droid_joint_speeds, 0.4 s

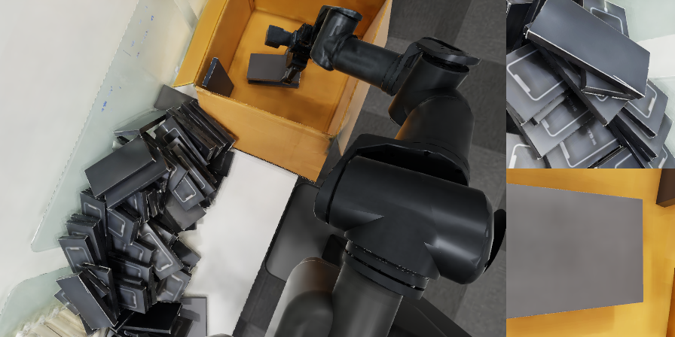R joints 20 -47 -16 -77 -16 33 40, 311 -601 49, 46 10 -88, 22 -97 0, 95. L joints 26 17 27 -153 6 73 -36, 354 324 283, 77 -22 -59, -29 -96 -1, 107. Camera 107 -203 851, 21 -3 -98, -91 -38 -18

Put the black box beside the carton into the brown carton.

[-0.06, 0.02, 0.06, 0.11, 0.02, -0.07, -0.01, 0.50, 0.00, 0.00, 0.00, 0.00, 0.00, 0.00, 0.00, 0.00]
